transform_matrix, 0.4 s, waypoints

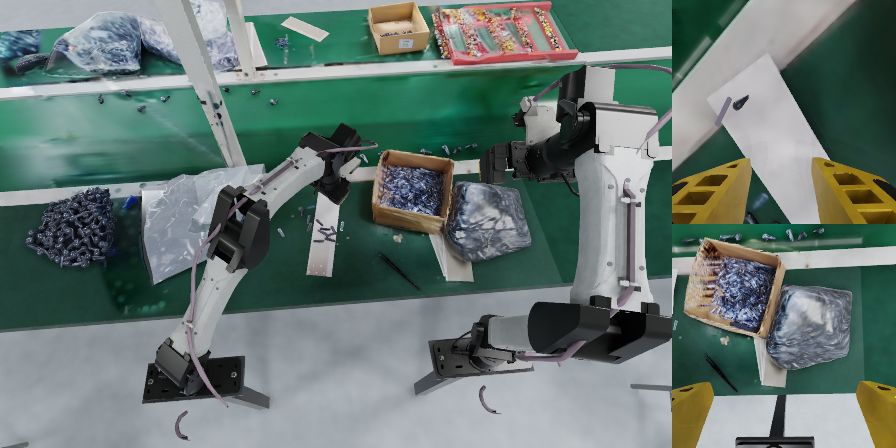R 274 -356 309, 43 2 -90, -2 -100 -3, 94. L 446 -13 36, 28 -2 -96, -64 -75 -17, 39. Camera -122 -8 871, 49 -1 -87, -7 -100 -3
right matrix: 0.901 -0.020 0.433 0.274 -0.031 -0.999 0.019 -0.356 0.433 -0.031 -0.901 0.309; gripper: 0.094
left matrix: 0.718 -0.637 0.281 0.446 -0.660 -0.751 -0.019 -0.013 0.223 -0.171 -0.960 0.036; gripper: 0.039

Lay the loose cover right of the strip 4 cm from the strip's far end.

right matrix: 0.900 -0.020 0.435 0.274 -0.031 -0.999 0.019 -0.356 0.434 -0.031 -0.900 0.309
left matrix: -0.064 -0.993 0.101 0.380 -0.998 0.063 -0.013 -0.034 0.007 -0.102 -0.995 0.052
